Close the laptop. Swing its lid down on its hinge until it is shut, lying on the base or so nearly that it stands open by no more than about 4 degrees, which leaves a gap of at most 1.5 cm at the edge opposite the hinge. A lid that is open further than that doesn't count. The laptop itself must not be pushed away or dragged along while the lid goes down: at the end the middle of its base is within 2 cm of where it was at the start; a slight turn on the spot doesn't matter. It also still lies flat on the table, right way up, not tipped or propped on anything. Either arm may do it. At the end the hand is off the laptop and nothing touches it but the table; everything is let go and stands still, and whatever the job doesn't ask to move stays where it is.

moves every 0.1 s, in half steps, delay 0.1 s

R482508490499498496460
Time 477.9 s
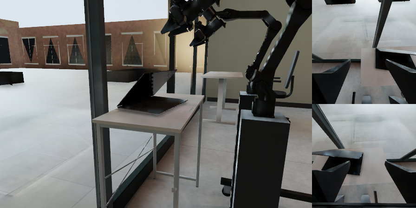C512 R554482578430566528538502592087 L510478459425560527535502594086

R462518480497498491460
R436532463495496484460
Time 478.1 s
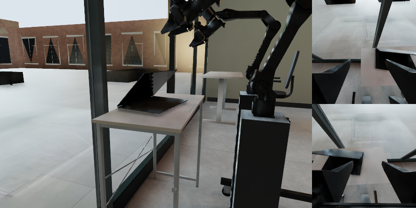C512 R552484577431567527538501593061 L510478459425560527535502594086

R416542453494494479460
R406548445495492477472
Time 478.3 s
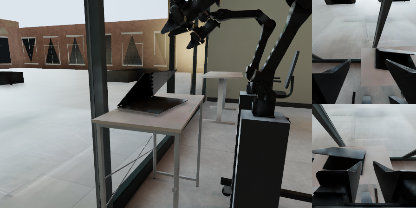C512 R545487573435572524536501593022 L510478459425560527535502594086

R404552445493492477485
R406554447493492477500
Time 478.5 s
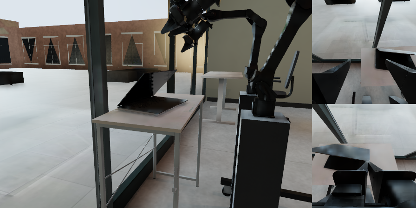C512 R536493567441578521533500594000 L510478459425560527535502594086

R406556447493494477500
R411558449492494479500
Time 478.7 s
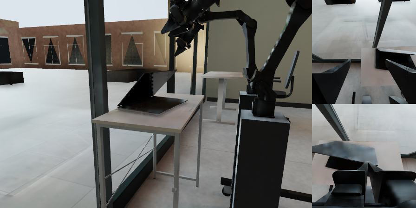C512 R526499562447583517531500595000 L510478459425560527535502594086

R416560453494494479500
R439548466495494484500
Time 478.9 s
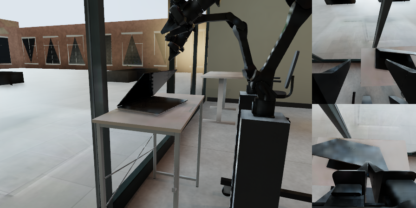C512 R517505557453587515529500596000 L510478459425560527535502594086

R459534477497496489500
R482514490
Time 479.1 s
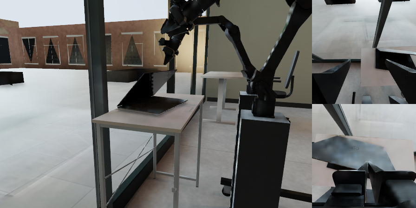C512 R512510553458590512527499596000 L510478459425560527535502594086

R495504496
hold
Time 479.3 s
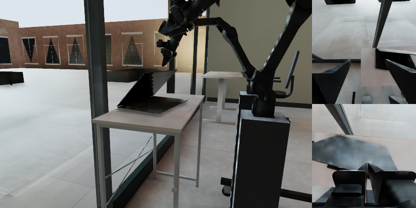C512 R511511552459591512526499597000 L510478459425561527535502594086

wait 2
R500518500
R501536498
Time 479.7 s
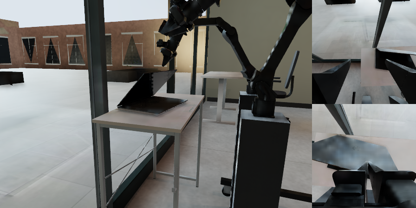C512 R511512552459591512526499597000 L510478459425561527535502594086

R506550495
R513552492
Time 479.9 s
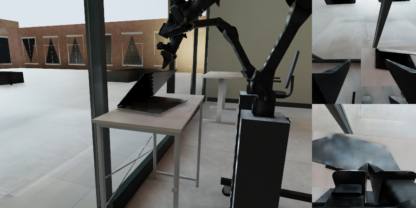C512 R511516552459591512526499596000 L510478459425561527535502594086

R523556486
R529556480
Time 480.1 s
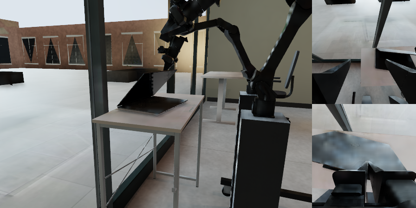C512 R513521551459591512526499596000 L510478459425561527535502594086

R539568475
R546578473
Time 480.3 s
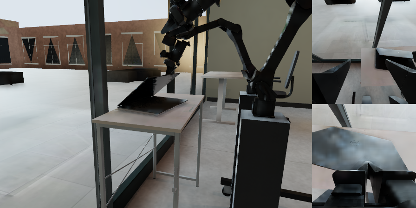C512 R516527549459591512526499596000 L510478459425561527535502594086

R545590476
R538594479
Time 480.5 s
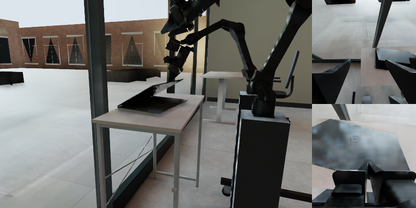C512 R521535547459591512526499597000 L510478459425561527535502594086

R528592484
R521588488
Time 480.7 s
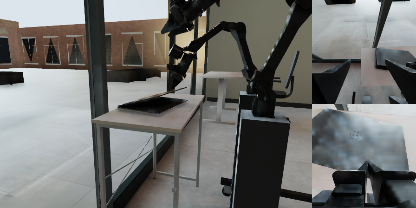C512 R525544545459590512526499597000 L510478459425561527535502594086

R511572491
R508554496
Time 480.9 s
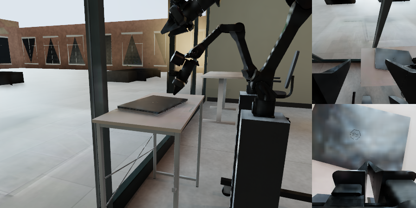C512 R527552544459590512526499597000 L510478459425561527535502594086

R503536499
R502528501
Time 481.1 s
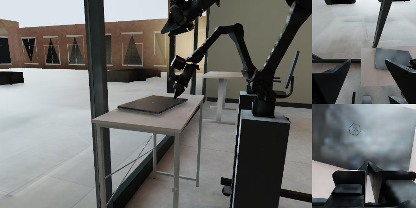C512 R527557543459590512526499597000 L510478459425561527535502594086

R500514500
R500506500
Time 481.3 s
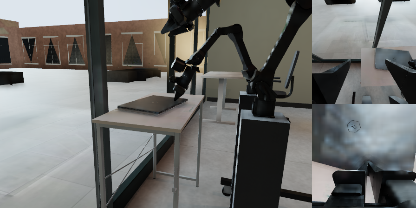C512 R528559543459590512526499597000 L510478459425561527535502594086

hold
hold
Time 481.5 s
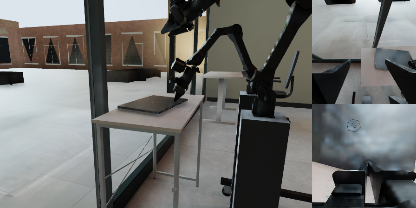C512 R528560543459590512526499596000 L510478459425561527535502594086

R500480500
R501460498501500504500
R507428498502500507540
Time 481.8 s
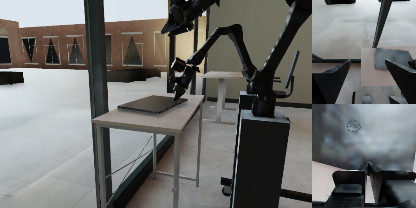C512 R528558543459590512526499596000 L510478459425561527535502594086

R514406496501500509540
R527396494503500511540
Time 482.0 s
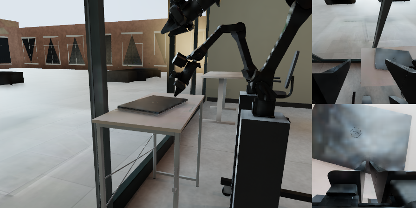C512 R528550543456589513526499597019 L510478459425561527535502594086

R532392491503500511540
R542402488503500511538
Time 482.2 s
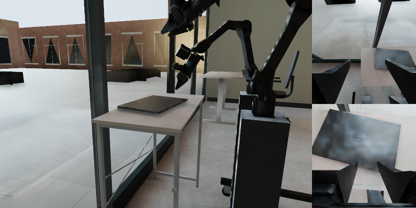C512 R531539542453587513526499597053 L510478459425561527535502594086

R547412490503500509528
R538438491502500507506
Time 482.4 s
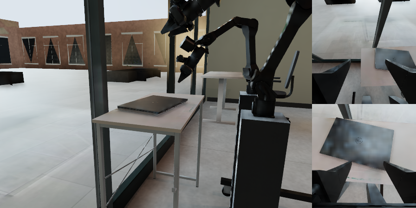C512 R535530541450585514526499597084 L510478459425561527535502594086

R530456493
R516480497
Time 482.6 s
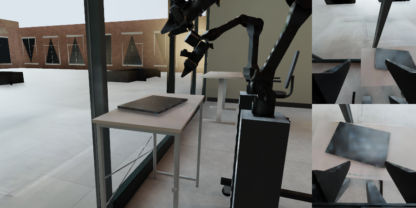C512 R538524540448584515526499597086 L510478459425561527535502594086

R504492499
hold
